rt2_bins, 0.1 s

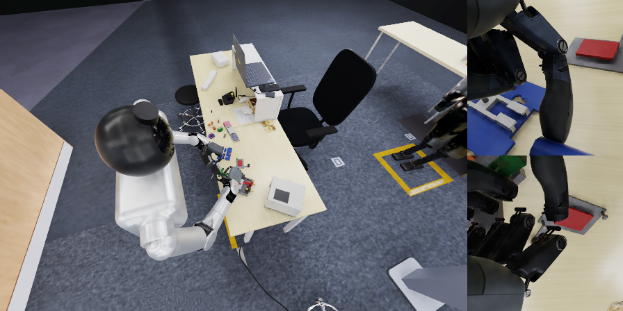R 303 55 90, -37 49 -79, 70 71 12, 12, tips 22 91 50, 6 134 127, -22 87 78, -43 102 82, -63 120 75. L 284 165 71, -10 -36 -93, -94 34 -3, 11, tips 20 -60 64, 13 -124 131, -18 -101 59, -38 -117 63, -56 -130 67. Camera 177 -462 1081, 19 52 -83, 94 -34 0

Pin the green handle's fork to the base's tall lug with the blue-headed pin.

0 127 130 125 128 129 129 255 128 128 128 128 128 128 128 128 128 128 128 128 128 128 128 127 128 128 129 129 123 255 128 128 128 128 128 128 128 128 128 128 128 128 128 128 128
